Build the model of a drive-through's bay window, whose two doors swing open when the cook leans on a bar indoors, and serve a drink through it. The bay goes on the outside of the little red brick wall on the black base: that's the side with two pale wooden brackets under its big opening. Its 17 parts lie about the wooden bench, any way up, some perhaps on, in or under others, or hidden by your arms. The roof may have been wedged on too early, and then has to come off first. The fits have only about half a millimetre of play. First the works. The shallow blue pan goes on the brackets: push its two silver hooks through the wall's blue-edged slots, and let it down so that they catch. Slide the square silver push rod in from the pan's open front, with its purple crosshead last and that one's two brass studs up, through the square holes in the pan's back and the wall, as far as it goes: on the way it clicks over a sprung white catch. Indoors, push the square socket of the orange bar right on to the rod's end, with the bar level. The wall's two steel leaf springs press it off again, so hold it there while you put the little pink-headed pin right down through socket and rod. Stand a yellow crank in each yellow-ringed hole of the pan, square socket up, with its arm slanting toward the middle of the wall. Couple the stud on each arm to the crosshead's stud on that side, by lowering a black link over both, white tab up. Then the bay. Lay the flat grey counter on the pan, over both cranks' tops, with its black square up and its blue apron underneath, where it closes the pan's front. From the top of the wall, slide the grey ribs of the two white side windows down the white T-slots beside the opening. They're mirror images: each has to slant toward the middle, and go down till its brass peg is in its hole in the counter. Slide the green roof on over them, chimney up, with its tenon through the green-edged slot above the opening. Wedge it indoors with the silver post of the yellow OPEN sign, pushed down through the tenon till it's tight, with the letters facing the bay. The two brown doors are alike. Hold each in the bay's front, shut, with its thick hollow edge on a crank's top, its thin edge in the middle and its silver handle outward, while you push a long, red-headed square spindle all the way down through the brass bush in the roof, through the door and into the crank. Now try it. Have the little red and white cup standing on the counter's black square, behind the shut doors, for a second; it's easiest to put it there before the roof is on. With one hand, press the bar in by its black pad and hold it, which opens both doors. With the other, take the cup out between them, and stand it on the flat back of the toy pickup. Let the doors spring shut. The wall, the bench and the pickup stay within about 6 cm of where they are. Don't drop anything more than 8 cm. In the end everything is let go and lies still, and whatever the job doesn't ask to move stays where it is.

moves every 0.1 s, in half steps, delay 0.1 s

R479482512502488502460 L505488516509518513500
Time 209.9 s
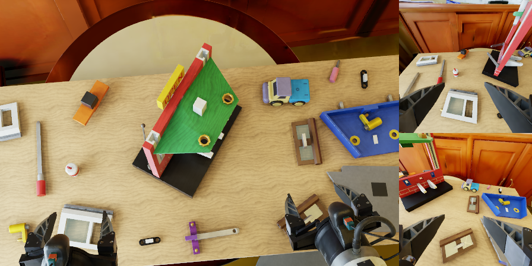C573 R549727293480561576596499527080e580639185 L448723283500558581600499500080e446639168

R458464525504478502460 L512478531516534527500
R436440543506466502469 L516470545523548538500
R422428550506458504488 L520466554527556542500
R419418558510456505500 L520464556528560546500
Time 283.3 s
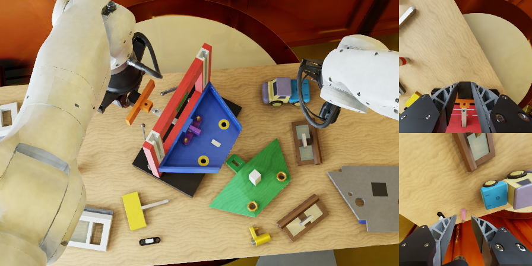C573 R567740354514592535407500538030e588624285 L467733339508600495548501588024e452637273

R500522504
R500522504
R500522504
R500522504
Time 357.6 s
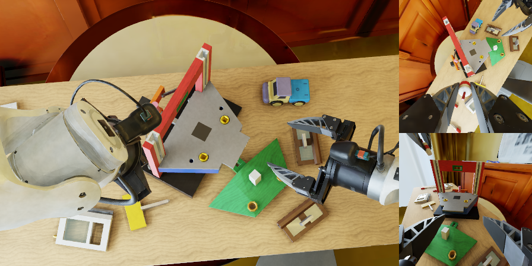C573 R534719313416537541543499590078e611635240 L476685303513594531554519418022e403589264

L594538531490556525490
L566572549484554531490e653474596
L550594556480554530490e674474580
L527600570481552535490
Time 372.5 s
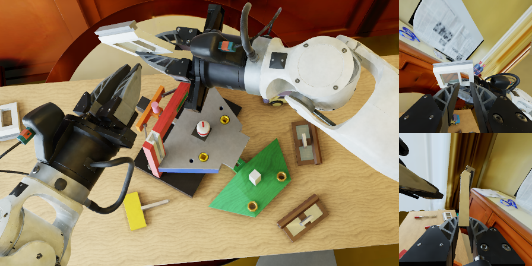C573 R481673331410537523518483597010e596640263 L477663319548507587568434468021e390611233

R552516430484484443492 L465626441476508500500
R552514430484482443492 L467628441476506502500
R550514432484482445492 L468620445478506502500e506526478
R545512439488484447492 L474612446478508500500e508528479
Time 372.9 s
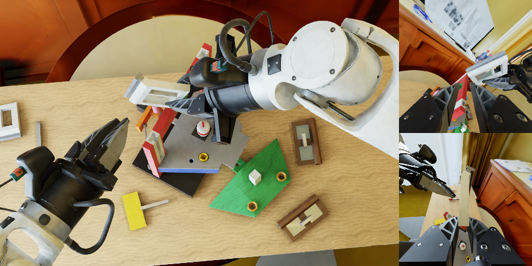C573 R492679314433574504501495600010e601632268 L470688308554520582566430474021e390614229

R529516458493488463492 L473590458482504499500
R514520477496492480492 L481572466486504501500
R505526490497496490492 L491538481492502501500
R500524498 L499514492
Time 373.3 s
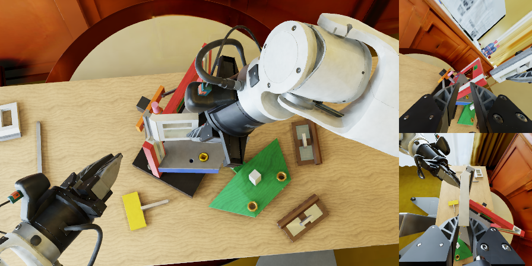C573 R497684308448586497494500600010e600628273 L466701302556527578565427479021e391618227

R498512500 L502502498
R498506498 L502502498
L502502498
hold
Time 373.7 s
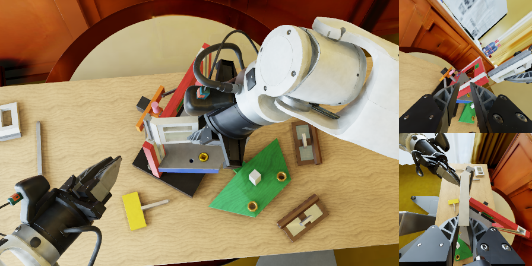C573 R497686307449586497494500600010e599626275 L466702301556528578565427480021e391618227

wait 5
Re507474515
Re512448529
R507492513e511434535
R507490519e507430535
R507490519e503428534
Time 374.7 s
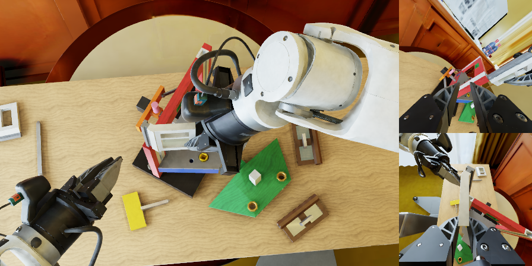C573 R496687305448585495493502600010e600618280 L466702301556528578565427480021e391618227

R507490519e499428532
R507490517e496434528
R505490516
R501490514
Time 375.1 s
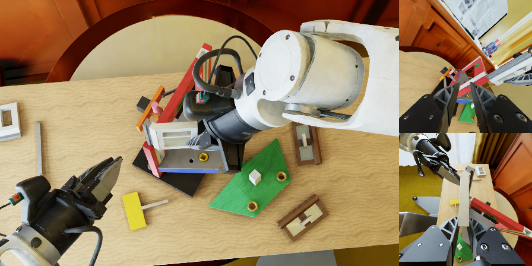C573 R497687306449586496494501600010e600608284 L466702301556528578565427480021e391618227

R500494504
hold
hold
R502498500500502496492
R502498500501502492492
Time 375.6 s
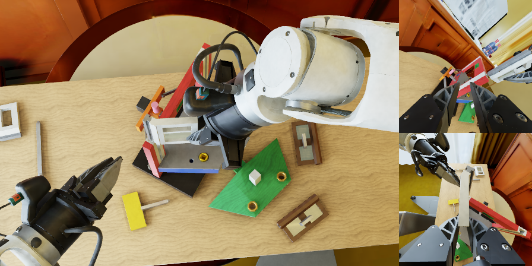C573 R498686308450587497495500600010e600606285 L466702301556528578565427480021e391618227

R496500500
R494502500
R498506500
R500510500
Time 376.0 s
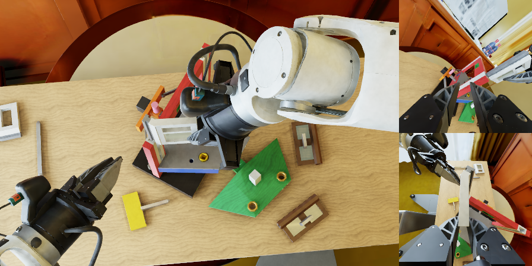C573 R497687308452588497494500600010e599606286 L466702301556528578565427480021e391618227

R500510500
R500512500
R500516498
R502518500e496496506
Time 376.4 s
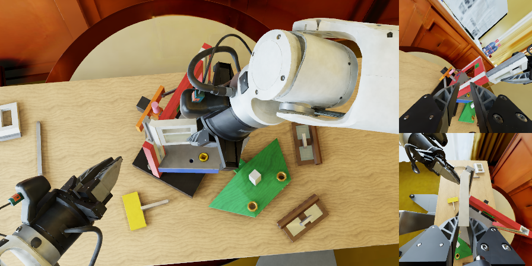C573 R497689308452588497494500600010e598607286 L466702301556528578565427480021e391618227

R502518500e494494506
R502516500
R500520500
R502522500
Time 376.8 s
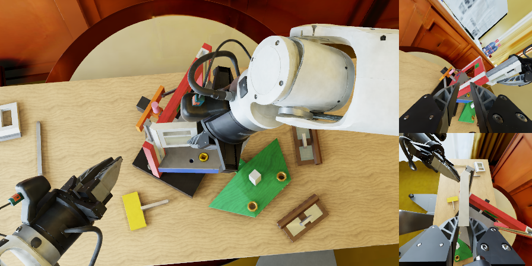C573 R497692308452587497494500600010e597607287 L466702301556528578565427480021e391618227

R502522500
R502520500
R502522500
R500522500
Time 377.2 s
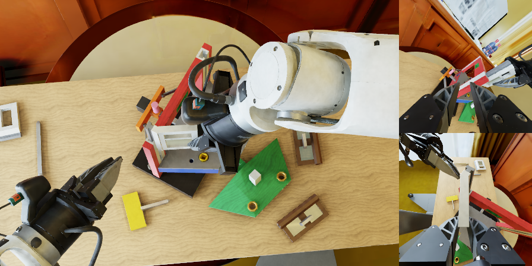C573 R497696308452587497494500600010e596608287 L466702301556528578565427480021e391618227

R500522500
R500520500
R500520500
R500520500
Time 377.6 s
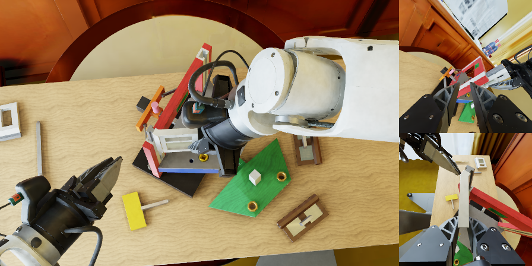C573 R497700308452588497494500600010e595610287 L466702301556528578565427480021e391618227

R500520500
R500520500
R500520500
R500520500500500502492
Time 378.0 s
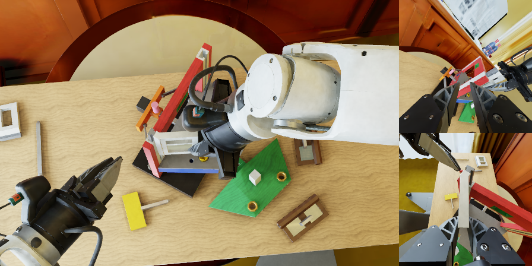C573 R497704308452588497494500600010e594612287 L466702301556528578565427480021e391618227

R500520500
R502520500
R502520500
R500522500
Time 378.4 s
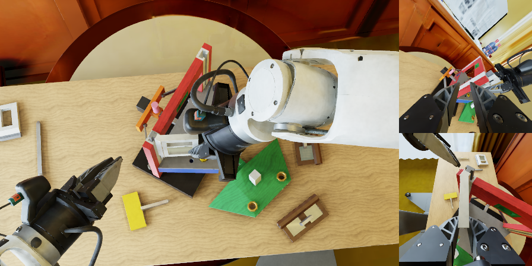C573 R497707308451587497494500600010e594613287 L466702301556528578565427480021e391618227

R502522500
R502520500
R500520500
R500522500
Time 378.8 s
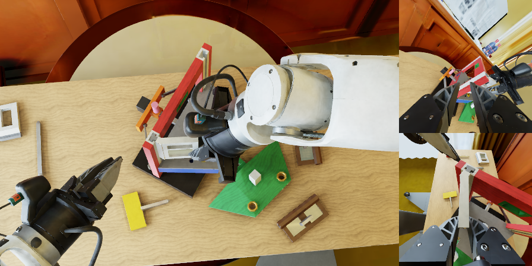C573 R497711308451587497494500600010e593615287 L466702301556528578565427480021e391618227

R502522500
R502520500
R502518500500502502492
R500518500
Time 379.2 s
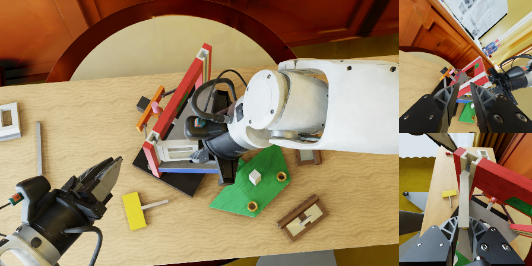C573 R497715308450587497495500600010e591617287 L466702301556528578565427480021e391618227

R502518500
R502516500
R502514500
R502514500
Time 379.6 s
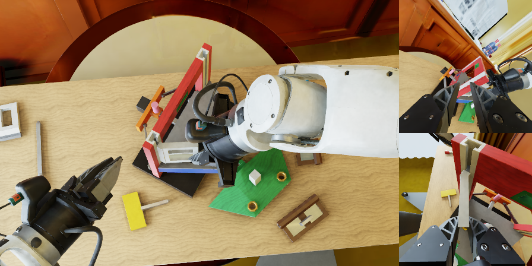C573 R497718308450586497495500600010e591618287 L466702301556528578565427480021e391618227

R502510500
R502510500
R502512500
R502510500
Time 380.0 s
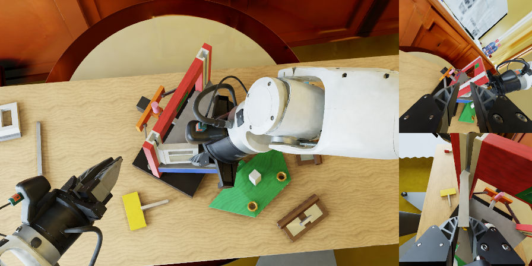C573 R497719308450586497495500600010e590619287 L466702301556528578565427480021e391618227

R502508500
R502510500
R502510500
R500500500
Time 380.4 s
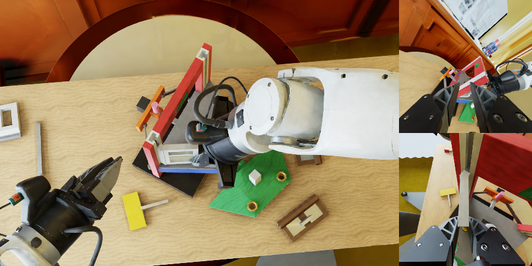C573 R497720308449586497495500600010e590619287 L466702301556528578565427480021e391618227

hold
hold
hold
hold
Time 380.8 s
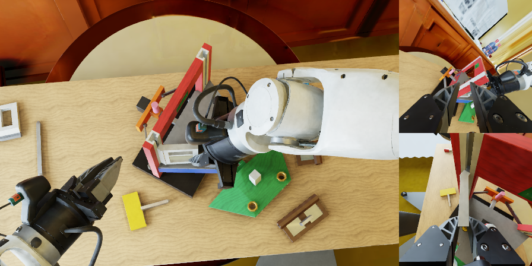C573 R497720308450586497495500600010e590619287 L466702301556528578565427480021e391618227

R500502500500500500514
R500502500500500500514
R500500500500500500510
hold
hold
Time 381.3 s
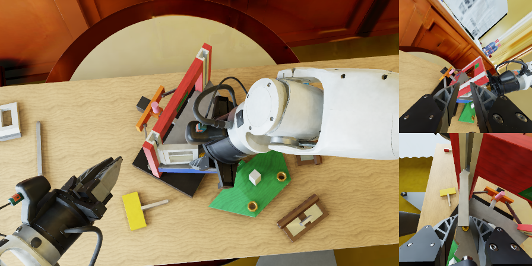C573 R497720308450586497495500600022e591619287 L466702301556528578565427480021e391618228

hold
R504492500 L477516510497498510509
R510484501 L454532522492494519509
R522472504498502502500 L425544538488488529505
R530464504496506502500 L412552545485486535500
R547472514485526509500 L406554549485488537500
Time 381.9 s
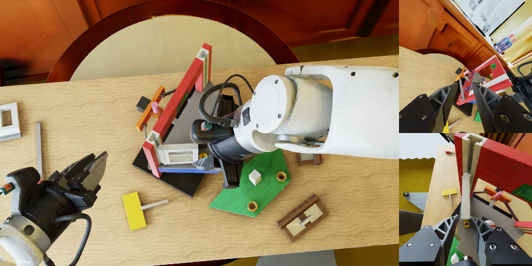C573 R500715307449586497496502600022e595617284 L453712307543546578579440492029e391617229

R563484517475542516500 L406554551483488537500
R585504519466556519500 L406552553485486537500
R595512520460566521500 L408550553485486537500e512518521
R599518520456570523500 L408552553485486537500e516526525
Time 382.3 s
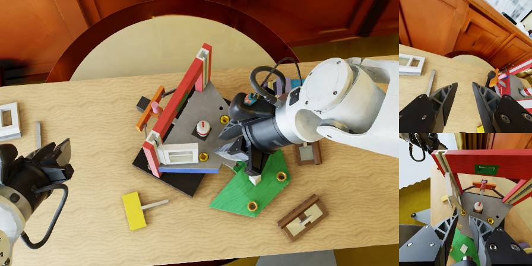C573 R513713311435576500531527591022e605616276 L434724316520565573593464507029e393618234

R599520520456568523500 L408554551485486537500
R593520517458564521500 L410554547483488537500
R587518515462560519500 L414548551485488535500
R569514510471548516500 L431536541490490527500
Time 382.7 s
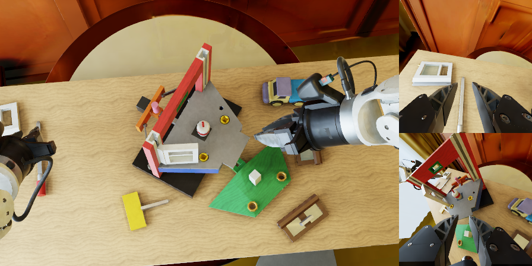C573 R529715316425565512559558556022e612616267 L415736325494576565598491519029e397623241

R558514507477538512500 L449528530492492519500
R530508502487520507500 L471514516497496510500
R514504499496506502500 L489502507
L496498502
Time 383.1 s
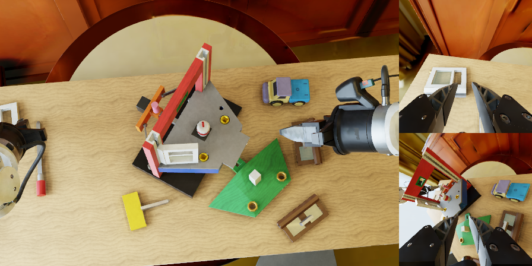C573 R536716317424562518564566539022e614616263 L409740329486577562597499522029e401626246

L496498502
L496498502
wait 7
L498508506
L497518514
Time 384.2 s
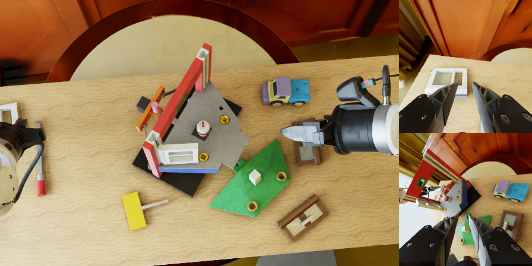C573 R537716317424562518564567539022e614616263 L408740330486577562597500522029e402627246

L499524516
L499528516
L497522512
L499516508
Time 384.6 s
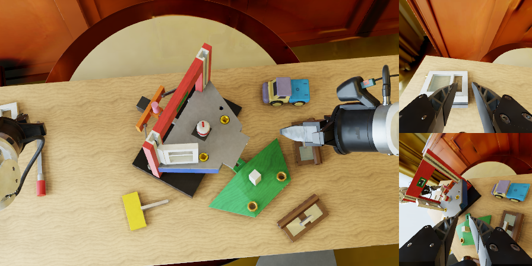C573 R537716317424562518564567539022e614616263 L407744334486577563598500522029e405630249

L500514506
L502514506
L502512504
L502510502
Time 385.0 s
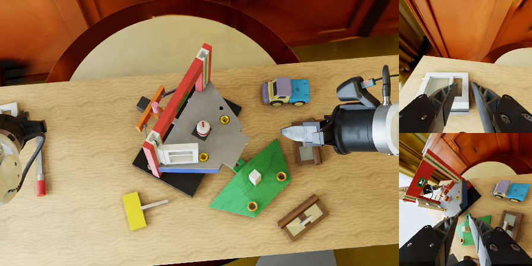C573 R537716317424562518564567539022e614616263 L407746335486577563598500522029e408632250

L502508500
L504506498
L504504496498498500471
L504504496498498500471
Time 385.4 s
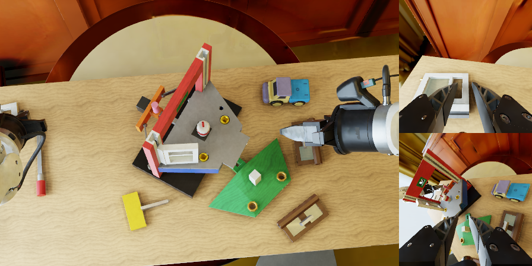C573 R537716317424562518564567539022e614616263 L406747335485577562597500522015e408632251

L506502498500500498485
L506502498500500498489
L504502496500500498489
L504502496498500500489
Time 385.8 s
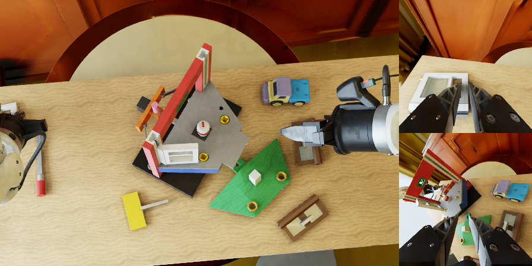C573 R537716317424562518564567539022e614616263 L407747336486577563597500522012e408632251

L504496496
L504488498
L500476500
L500470500
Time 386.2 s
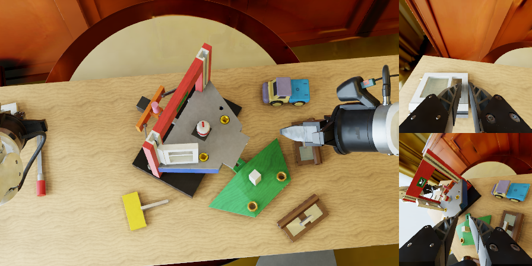C573 R537716317424562518564567539022e614616263 L407745335486577562597500522012e407631250

L502472502
L504474502
L504486500
L504496500
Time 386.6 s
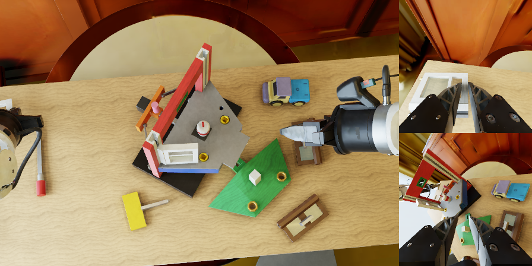C573 R537716317424562518564567539022e614615263 L407739335486577562597500522012e403627249

hold
hold
R492468501513486493506 L523478492496502494490
R484436505523472488506 L543454485493504489490
R457412513541462495500 L562426483489506485490
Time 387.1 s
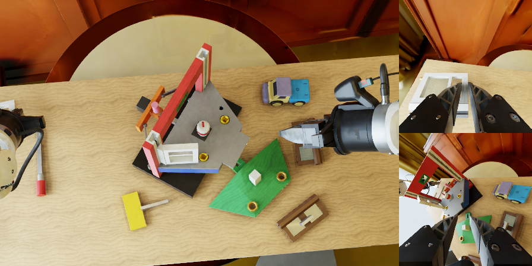C573 R535711316425565514562561550028e615613263 L411736333489580560598498521012e400624247

R438408517554456500500 L578412480487508483490
R411414509561452509500 L584404483487510481490
R397418510567448515500 L586402481485510481490
R388424501567446517500 L582400480487508481490
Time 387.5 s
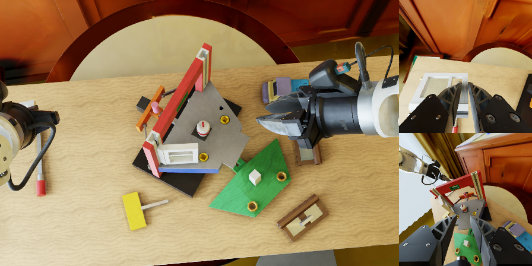C573 R520694319418555514535530588028e615610265 L427718327503587549598488516012e394614243

R383424503569446519500 L584400481487508481490e484476475
R382426501569444519500 L584402479487510481490e488482479
R385428503567446517500 L584404479487510481490
R385430503567446517500 L582404476485510481490
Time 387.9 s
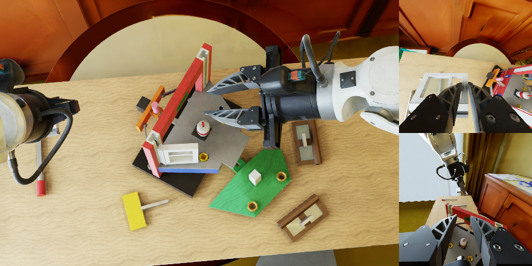C573 R498680319408539503496484599028e608613273 L444699321518591539596476512012e391609240

R386434501567444519500 L582400480487510481490
R394458496561446519500 L580402480487508483490
R402480492553448518500 L582402478487508483490
R420496492539458515500 L582404480489510481490
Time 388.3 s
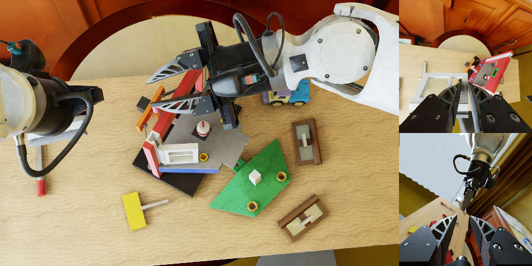C573 R478672318407531481466441573028e595617284 L461680315532591526593465510012e391605242

R434500493529466512500 L576408480489510483490e508498523
R462500495515482507500 L557430486491508487490e508504521
R480496498506496502500 L547448490495506490490
R496496500 L523474494496502496490
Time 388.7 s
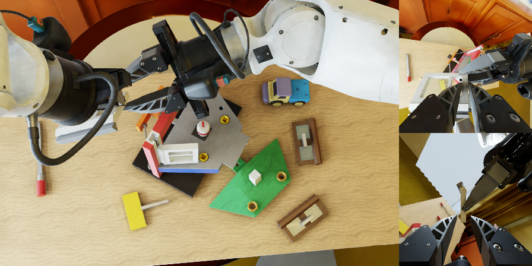C573 R471673318409529472460431560028e585620289 L472667312541589518590457508012e392604245

R498496498 L510488501
R498496500
R498496500
R498496500
R498496500
R498496500
hold
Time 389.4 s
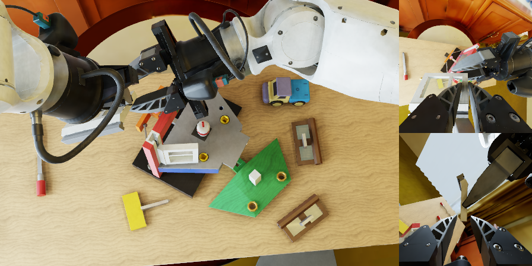C573 R470672318409529472460430559028e585620289 L474665311542589517590456508012e392604246

hold
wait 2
R488504495498500502500
R479508492
R473512488496498500500
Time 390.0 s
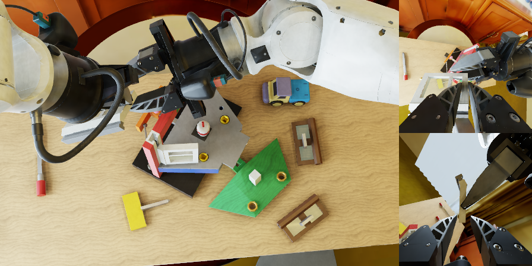C573 R468672317408528472461430560028e584621290 L474664311542589517589456508012e392604246

R475512488
R479512488
R485510491
R489510493
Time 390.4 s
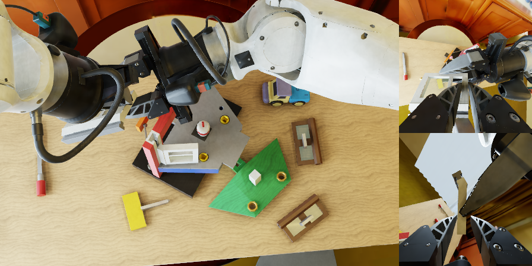C573 R464673316408528471460431560028e581622290 L475664311542589517589456508012e392604246

R488510495
R490508495
R490508495
R492508495
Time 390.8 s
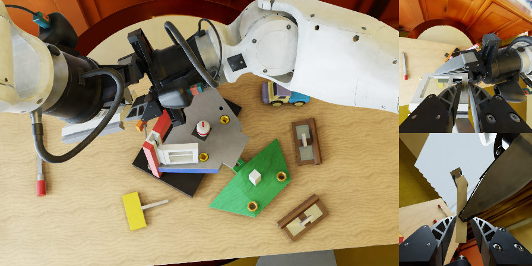C573 R462674315408528471460431560028e579623290 L474664311542589517589456508012e392604246

R492508493
R494506496e496512494
R498506496e498512494
R500506496498500500473
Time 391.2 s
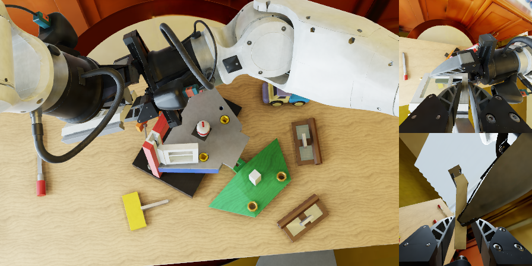C573 R461674315408528471460431560028e579624290 L474664311542589517589456508012e392604246

R500506498498500500473
R500504500498500500486
R500504500498500500492
R500504500500500500492
